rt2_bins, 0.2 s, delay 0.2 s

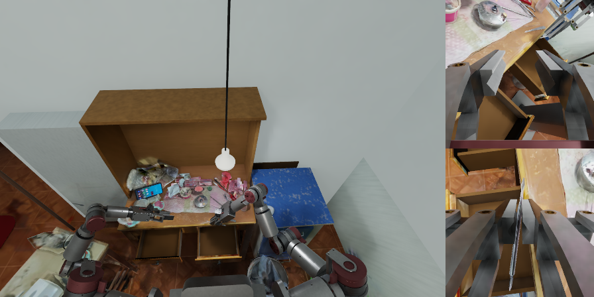R 399 18 82, 7 51 -85, 99 -14 -1, 5. L 408 245 160, 18 -76 -62, -70 -55 46, 35. Camera -90 -4 1200, 68 -4 -73, -5 -100 1

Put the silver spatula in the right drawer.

0 87 126 48 116 129 149 255 128 128 128 128 128 128 142
